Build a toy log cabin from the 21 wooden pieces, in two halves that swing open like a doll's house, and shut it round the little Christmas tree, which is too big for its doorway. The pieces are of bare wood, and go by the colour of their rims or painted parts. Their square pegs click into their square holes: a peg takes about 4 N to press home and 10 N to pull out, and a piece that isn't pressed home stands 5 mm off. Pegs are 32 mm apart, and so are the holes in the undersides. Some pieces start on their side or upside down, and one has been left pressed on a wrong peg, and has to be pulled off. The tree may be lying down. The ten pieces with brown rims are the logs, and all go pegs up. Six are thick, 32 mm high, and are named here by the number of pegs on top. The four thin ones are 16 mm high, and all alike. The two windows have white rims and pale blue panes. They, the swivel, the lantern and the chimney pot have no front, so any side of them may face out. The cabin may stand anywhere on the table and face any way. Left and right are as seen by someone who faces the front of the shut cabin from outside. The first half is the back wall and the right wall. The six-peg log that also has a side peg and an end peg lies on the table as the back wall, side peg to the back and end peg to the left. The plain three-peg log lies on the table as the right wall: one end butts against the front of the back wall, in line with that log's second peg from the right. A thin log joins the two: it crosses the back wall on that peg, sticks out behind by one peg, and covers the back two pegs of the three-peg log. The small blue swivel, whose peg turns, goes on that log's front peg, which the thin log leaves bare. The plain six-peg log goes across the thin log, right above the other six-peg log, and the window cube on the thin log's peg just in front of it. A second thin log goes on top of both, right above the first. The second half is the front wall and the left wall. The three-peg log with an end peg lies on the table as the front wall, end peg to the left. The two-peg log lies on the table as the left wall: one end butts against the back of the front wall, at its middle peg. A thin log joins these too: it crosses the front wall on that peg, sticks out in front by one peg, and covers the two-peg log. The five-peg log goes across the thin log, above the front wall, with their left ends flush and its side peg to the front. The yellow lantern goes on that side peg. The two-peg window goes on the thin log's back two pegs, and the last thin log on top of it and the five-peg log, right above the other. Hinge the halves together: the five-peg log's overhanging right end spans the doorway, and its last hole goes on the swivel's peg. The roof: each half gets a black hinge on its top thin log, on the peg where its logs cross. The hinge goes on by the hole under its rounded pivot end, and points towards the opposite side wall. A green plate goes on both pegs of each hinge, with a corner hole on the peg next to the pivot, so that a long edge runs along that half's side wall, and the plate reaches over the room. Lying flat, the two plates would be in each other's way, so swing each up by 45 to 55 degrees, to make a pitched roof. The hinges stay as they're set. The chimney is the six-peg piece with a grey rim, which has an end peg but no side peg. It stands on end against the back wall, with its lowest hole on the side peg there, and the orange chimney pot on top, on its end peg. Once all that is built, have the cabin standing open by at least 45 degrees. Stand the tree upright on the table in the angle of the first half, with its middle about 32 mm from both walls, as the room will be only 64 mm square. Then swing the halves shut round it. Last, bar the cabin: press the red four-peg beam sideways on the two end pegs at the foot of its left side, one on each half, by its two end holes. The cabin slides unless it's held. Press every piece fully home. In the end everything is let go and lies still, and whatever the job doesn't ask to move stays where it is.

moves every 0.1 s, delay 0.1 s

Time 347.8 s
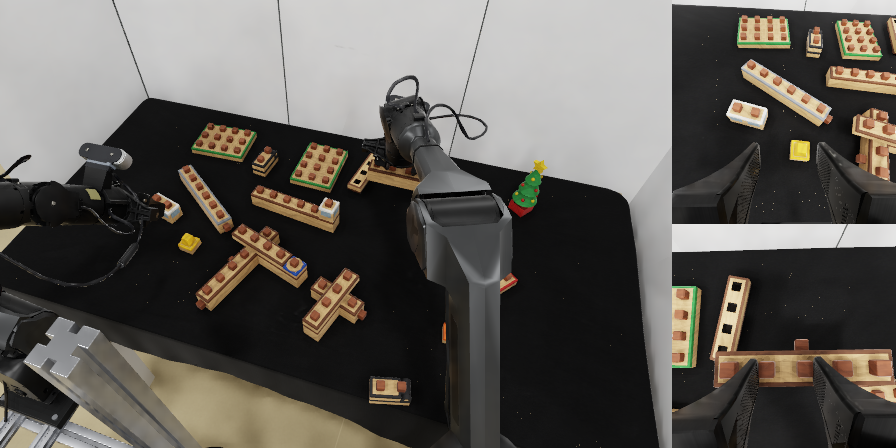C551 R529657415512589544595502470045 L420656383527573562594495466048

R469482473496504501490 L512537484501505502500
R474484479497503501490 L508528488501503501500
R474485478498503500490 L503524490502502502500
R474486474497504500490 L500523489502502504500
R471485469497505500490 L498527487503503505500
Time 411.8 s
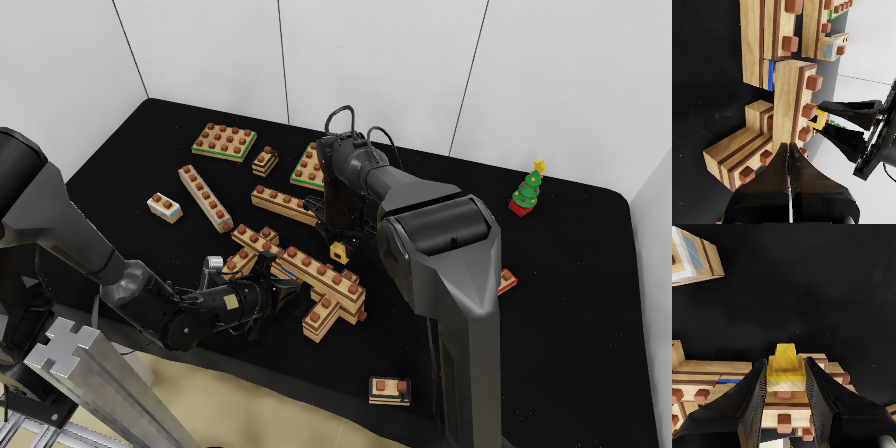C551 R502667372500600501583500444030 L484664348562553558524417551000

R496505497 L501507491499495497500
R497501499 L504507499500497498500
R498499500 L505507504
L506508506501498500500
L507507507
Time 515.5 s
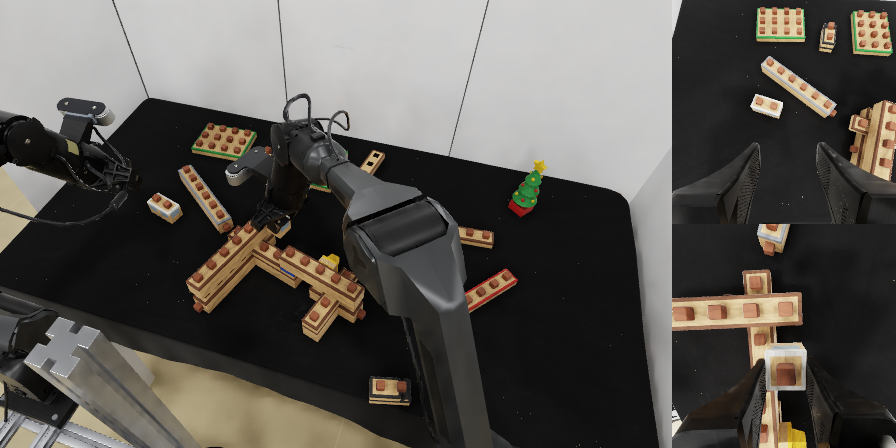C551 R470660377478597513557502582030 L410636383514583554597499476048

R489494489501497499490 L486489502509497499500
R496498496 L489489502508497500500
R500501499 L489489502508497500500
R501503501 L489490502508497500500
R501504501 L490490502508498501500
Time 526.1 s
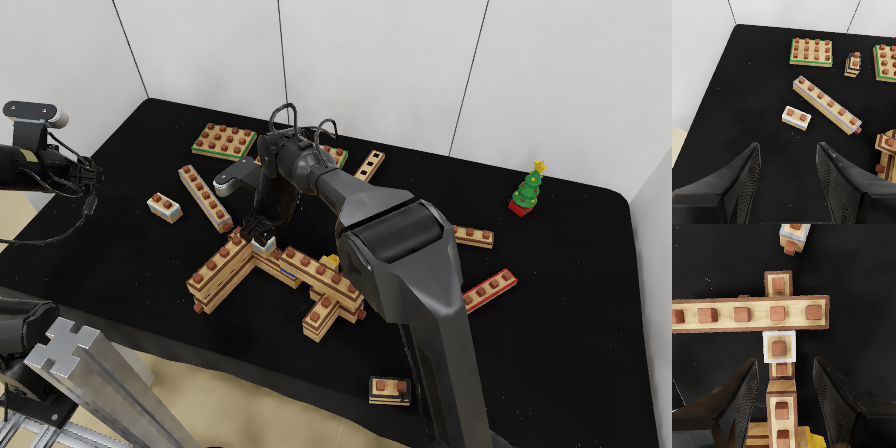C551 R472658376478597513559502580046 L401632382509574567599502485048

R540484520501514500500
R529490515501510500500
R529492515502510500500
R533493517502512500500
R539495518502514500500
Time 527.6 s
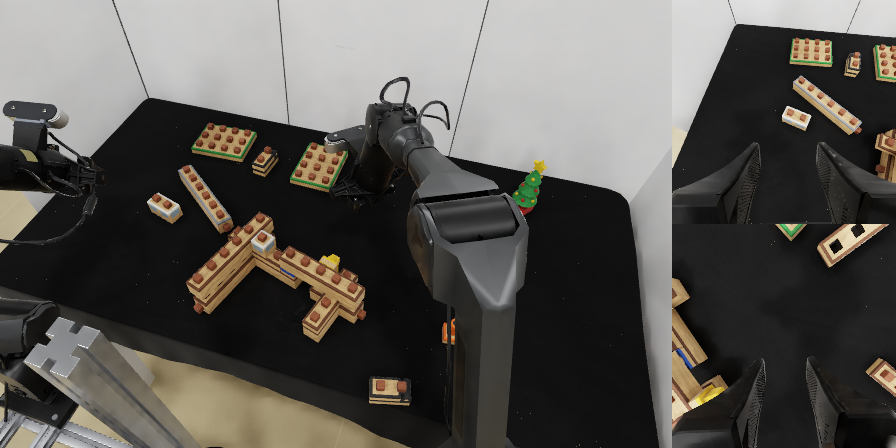C551 R515658391488597520591503541033 L401632382509574567599502485048

R536499508503512499493
R541500508503513499500
R533498507503510499500
R534498506503511499495
R538499505503512499495
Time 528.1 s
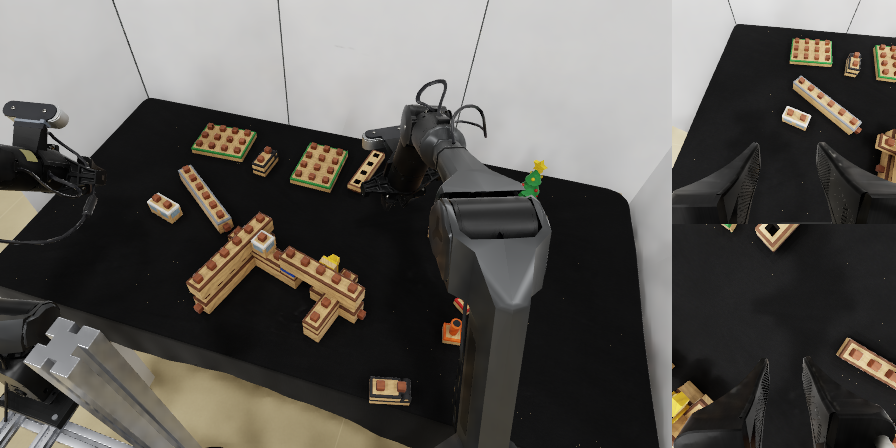C551 R527659393491597521596503528026 L401632382509574567599502485048

R542500505503514500500
R534498504503511499500
R534498503503511499500
R537499501503512499500
R543499500503513499500
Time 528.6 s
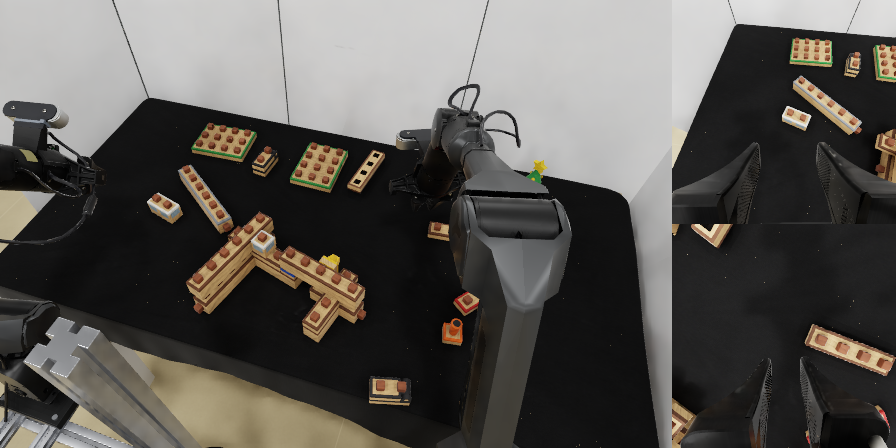C551 R541661393495597522599503513023 L401632382509574567599502485048

R534498501503510499500
R534498500503511499500
R537499498503512499500
R542500496503514499500
R534498497503511498500
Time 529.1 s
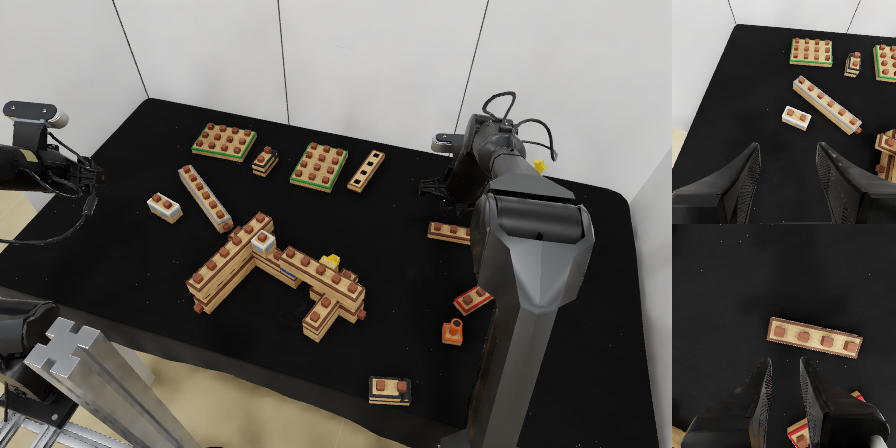C551 R558663391499597523600503494023 L401632382509574567599502485048

R533499497503510498500
R531501497503510498500
R531502497503510499500
R530502497503509499500
R524502498502507498500
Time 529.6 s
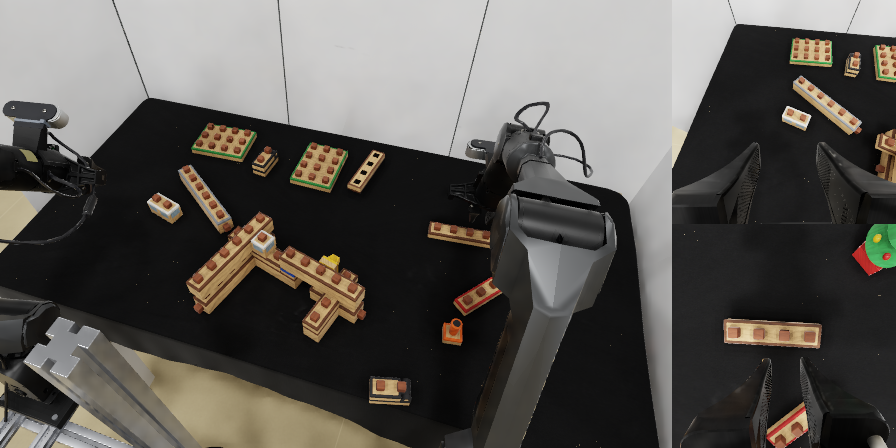C551 R568664389502597524598502482023 L401632382509574567599502485048

R515506501502504498500
R509509503502503499500
R507511504
R506511503
R506511503
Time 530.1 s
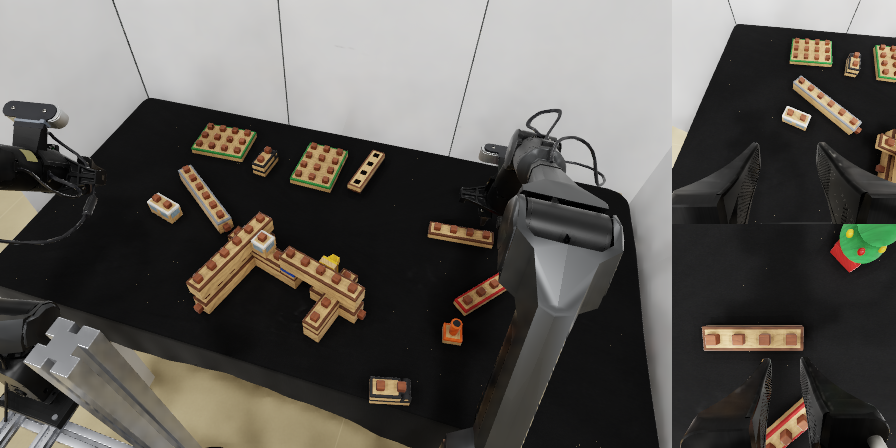C551 R572667389504597524598502479023 L401632382509574567599502485048

R505510503
R505510504
R504507503
R503504503
R503502503
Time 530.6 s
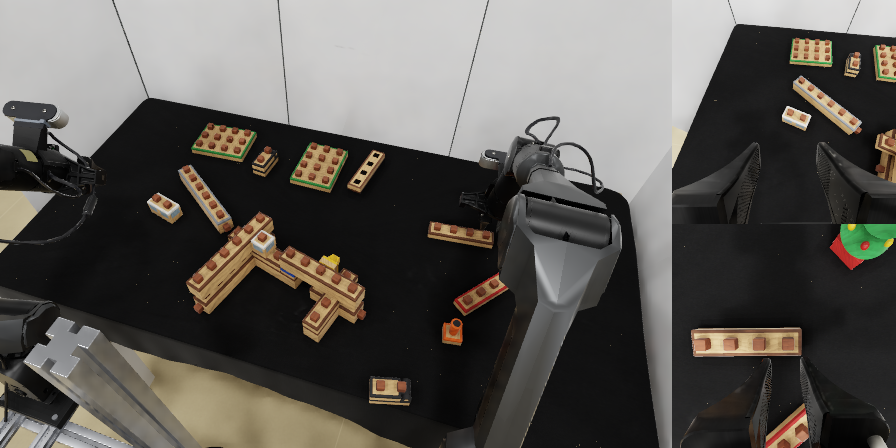C551 R573670389504597524598502478023 L401632382509574567599502485048

R503501502
R503501502
R503501502
R502501502
hold
hold
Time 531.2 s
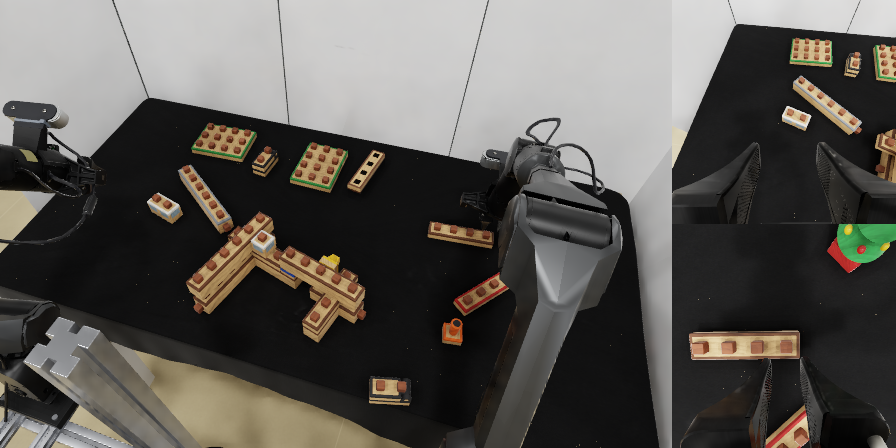C551 R573670390504597526597502478023 L401632382509574567599502485048

hold
hold
R501508502
R502514504
R502516505500501499500
R502512505
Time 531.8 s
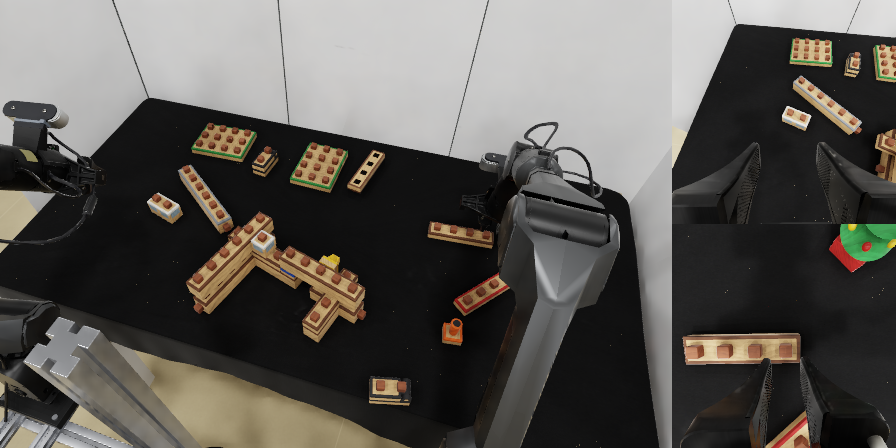C551 R574674390504597525597502477023 L401632382509574567599502485048

R501509505
R501507505
R501506505
R501506505
R501504505
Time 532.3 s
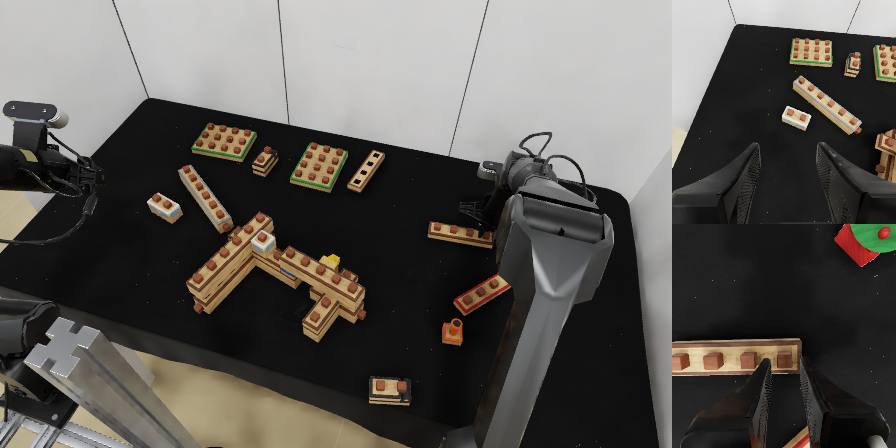C551 R574679391505597525597501477023 L401632382509574567599502485048

R501503505
R502502506
R502500505
R501498505
R501498505
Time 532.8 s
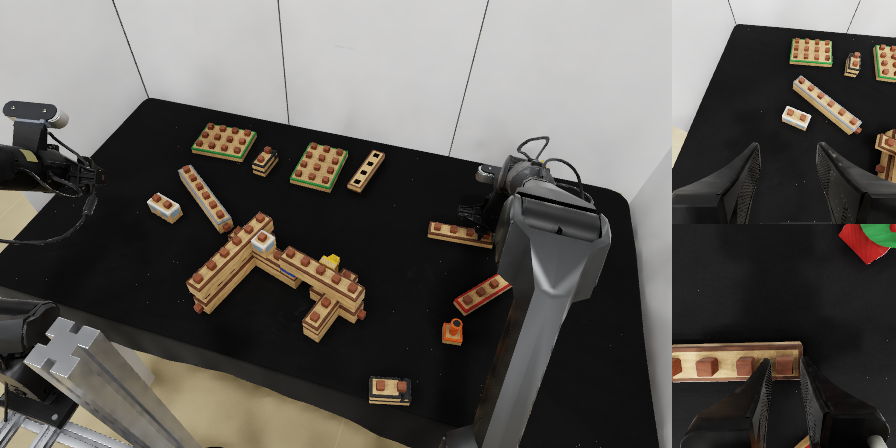C551 R574681391505597525597501477023 L401632382509574567599502485048

R501498504
R501498504
R501498504
R501498504501500499476
R500498503501500500476
R500498502500500500488
R499498501500499500488
R499498500500499500488
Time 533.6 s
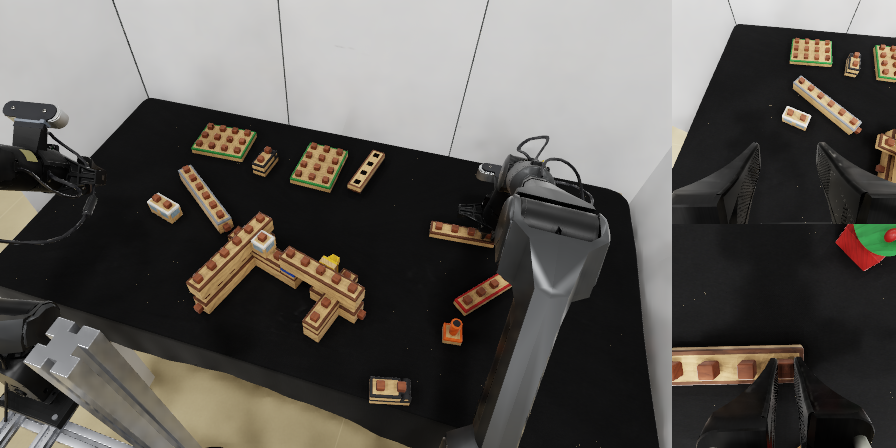C551 R575681392505597526597501476013 L401632382509574567599502485048

hold
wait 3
R499488500
R499477500
R486465505500500501490
R473457510
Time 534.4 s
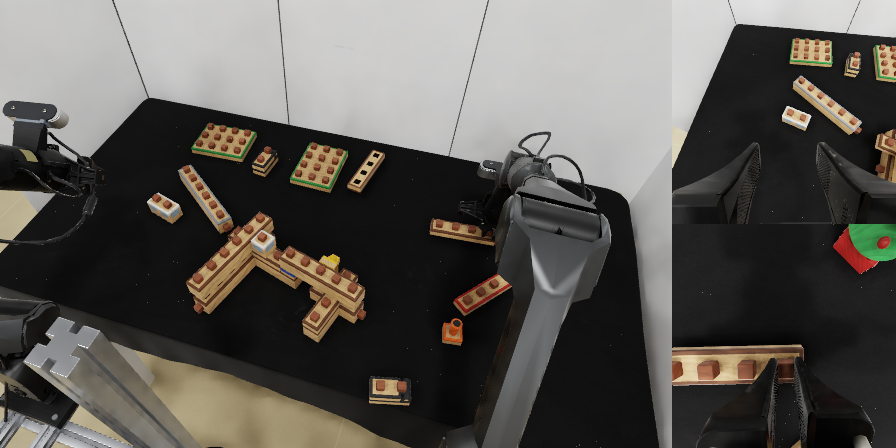C551 R573674393505597525597501477013 L401632382509574567599502485048

R462468511500502501490
R458481510
R458492509499503501490
R471495506499503500490
R471497505499503500490
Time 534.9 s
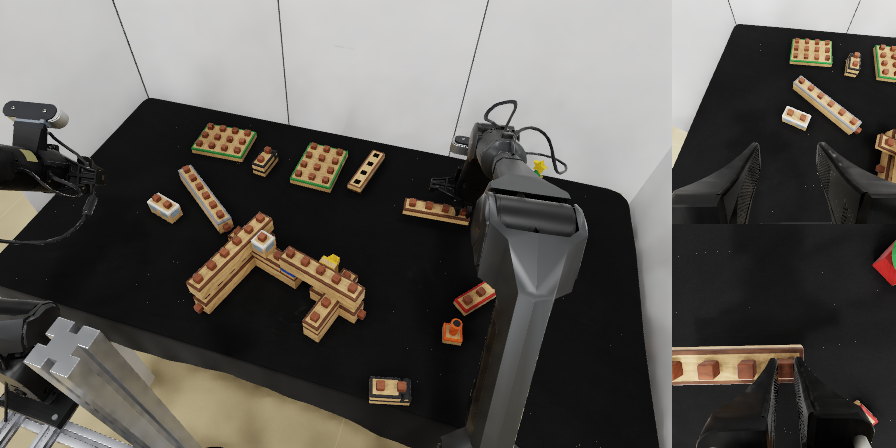C551 R557668397504597525597502476013 L401632382509574567599502485048

R467500505499503500490
R462501505499503500490
R469502504
R469502502498503500490
R467502501499503500490
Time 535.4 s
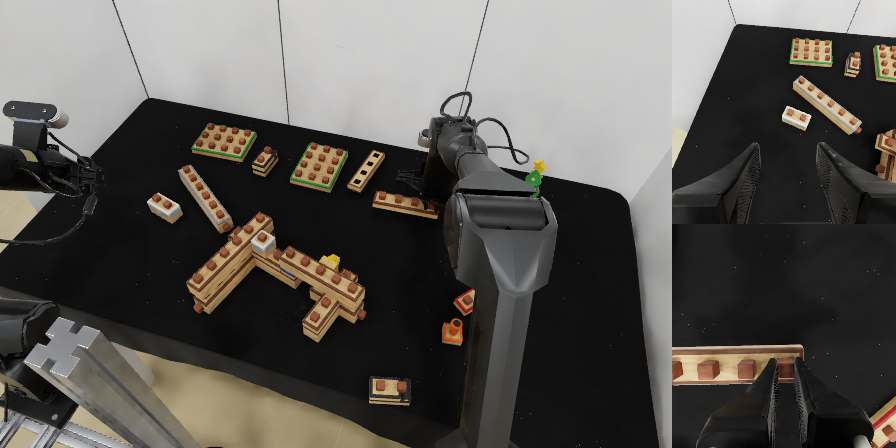C551 R542667399505597524597502474013 L401632382509574567599502485048

R462502501499503500490
R469502501
R469502500499503500490
R467503498499503500490
R463502498499504500490
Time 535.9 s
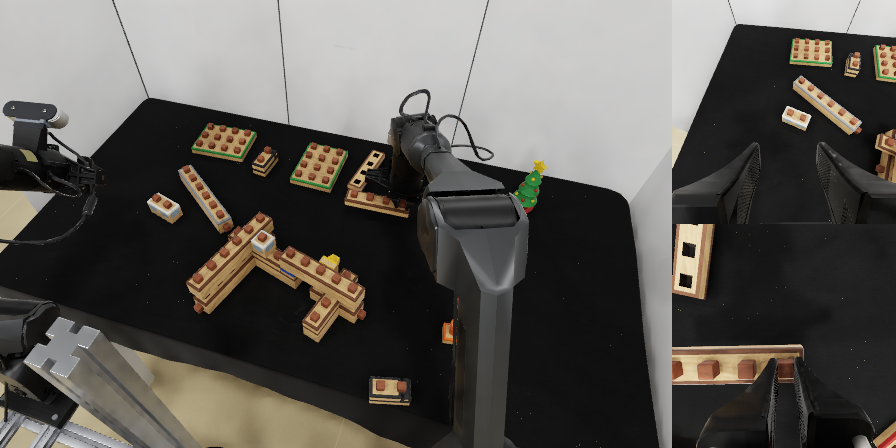C551 R527667400505597524596502472013 L401632382509574567599502485048

R470502498
R469505497500503499490
R470508496500503499490
R471509496500503499490
R473508497
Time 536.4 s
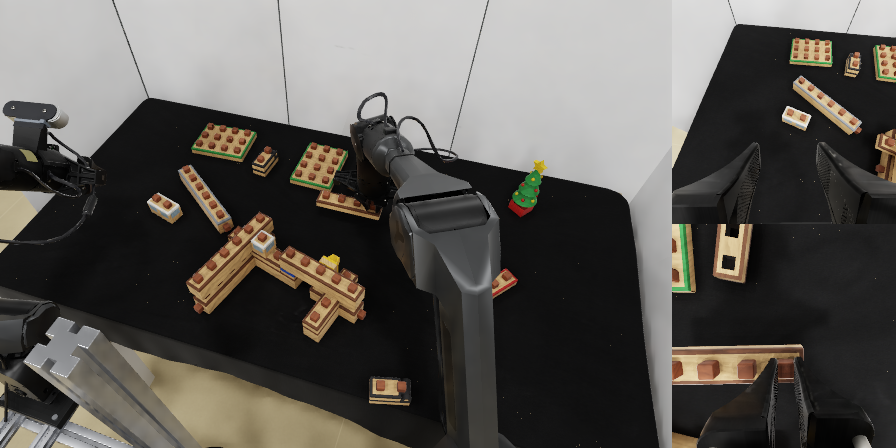C551 R515668398506597524595501470013 L401632382509574567599502485048

R482506498
R492509500
R498512500
R500514501
R499515501
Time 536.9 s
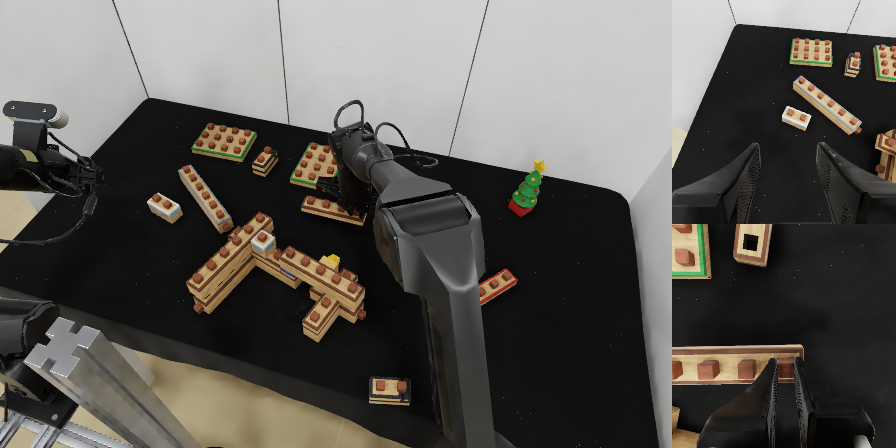C551 R510671398507597524595501469013 L401632382509574567599502485048

R499515499
R499515499
R500514499
R500514499500501500490
R500511499
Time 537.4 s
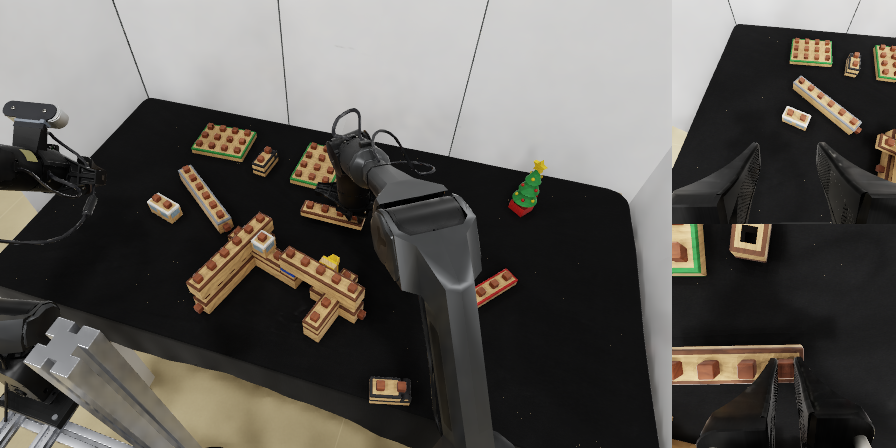C551 R509675398507597524595501469013 L401632382509574567599502485048

R500508499
R500506499
R501506499
R501505499
R501505499
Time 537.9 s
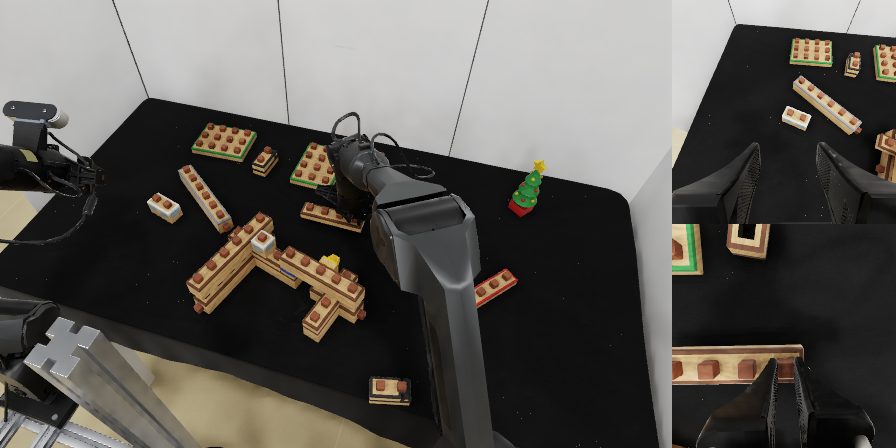C551 R509676398507597524595501468013 L401632382509574567599502485048

R500503500
hold
hold
hold
hold
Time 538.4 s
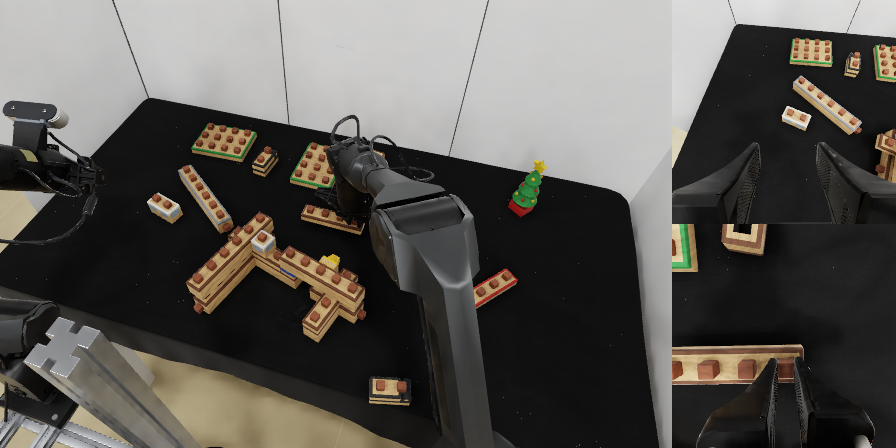C551 R509677398507597524595501468013 L401632382509574567599502485048

R500503500
R500506501
R500508500
R500508500
R500507499
R500507500
R500506500500500500507
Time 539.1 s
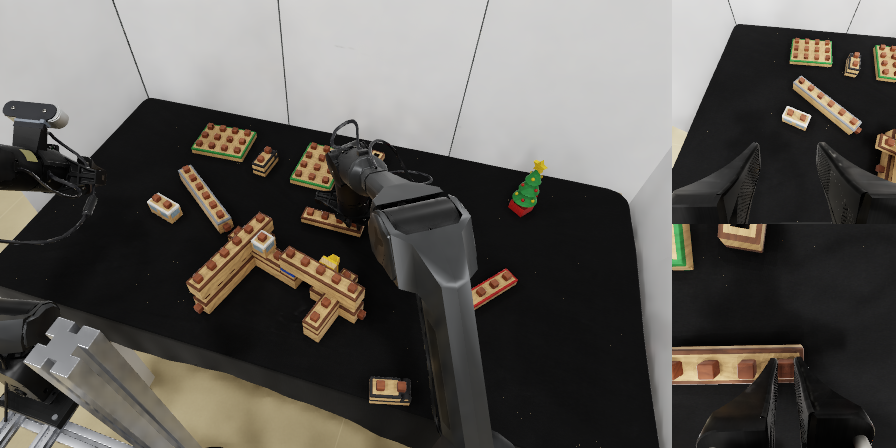C551 R509680398507597524595501468013 L401632382509574567599502485048

R500505499
R500503499500500500514
R500502499
R500501499500500500494
R500501499500500500487
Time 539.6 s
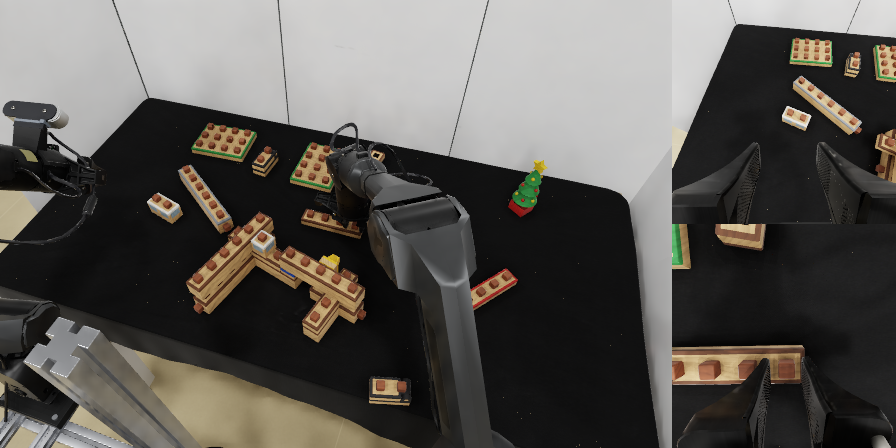C551 R509681398507597525595501468020 L401632382509574567599502485048

R501501499500500499493
hold
hold
hold
R500501499499500500514
